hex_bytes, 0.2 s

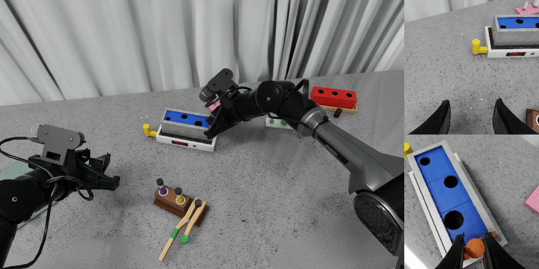R 28 559 478, -53 74 41, 61 -1 79, 14. L -214 493 317, 22 57 79, 96 0 -27, 37. Camera 657, 0 80 60, 100 0 0

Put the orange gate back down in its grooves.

8127FA7F5800800800FFF800800800800800800A20
